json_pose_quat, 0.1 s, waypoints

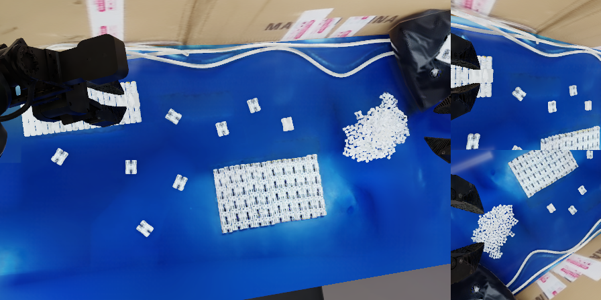R 266 -285 141, 18 29 -94, 86 -51 0, 43. L 374 164 28, 2 -54 -84, -100 -4 0, 21. Camera 184 179 851, 11 -20 -97, -14 -97 19
{"right": {"position": [0.266, -0.285, 0.141], "rotation": [0.085, -0.856, -0.486, -0.154], "gripper": 0.043}, "left": {"position": [0.374, 0.164, 0.028], "rotation": [0.195, 0.690, -0.667, 0.203], "gripper": 0.021}}

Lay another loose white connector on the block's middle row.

{"right": {"rotation": [0.084, -0.855, -0.490, -0.150], "gripper": 0.045}, "left": {"rotation": [0.198, 0.686, -0.670, 0.203], "gripper": 0.028}}
